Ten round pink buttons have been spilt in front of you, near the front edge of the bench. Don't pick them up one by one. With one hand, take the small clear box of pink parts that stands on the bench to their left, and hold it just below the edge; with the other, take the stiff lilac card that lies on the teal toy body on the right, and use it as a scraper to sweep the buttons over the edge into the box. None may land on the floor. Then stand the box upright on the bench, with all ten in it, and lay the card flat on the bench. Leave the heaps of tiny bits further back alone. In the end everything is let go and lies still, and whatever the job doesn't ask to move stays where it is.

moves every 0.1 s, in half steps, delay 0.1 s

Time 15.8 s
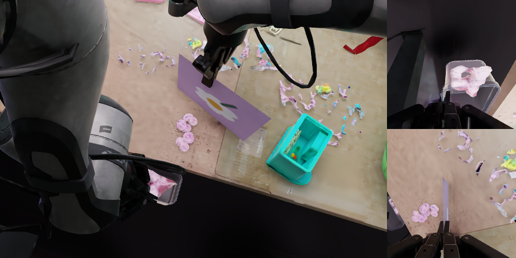C567 R536697352493596472562526574003e587565283 L514722299559580491527491596002e459558297

R481484495 L509508506
R487488496 L504506501
R496494499
hold
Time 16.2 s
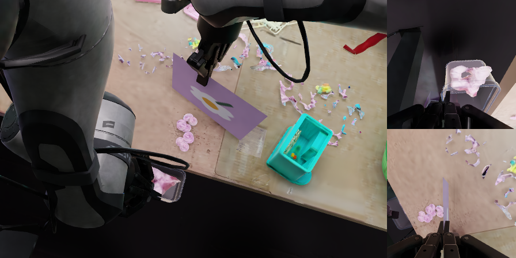C567 R533695352494595470561527574003e586565283 L515723300560580491526491596002e460559299

R506502499 L500496498
R504502499 L500496498
L500496498
L500496498
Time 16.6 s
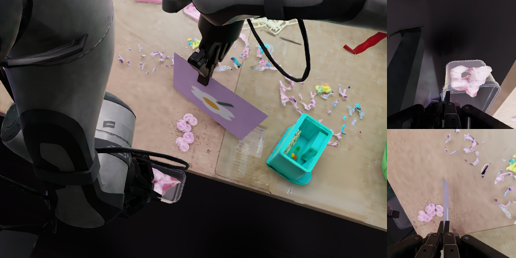C567 R534695352494595470562527574003e586565283 L515723300560580490527492596002e461559300

L500496498
L500496498
L500496498
L500496498
L500496498
L500496498
L500496498
L500496498
L500496498
L500496498
L498496498
L497498496
L497498496
hold
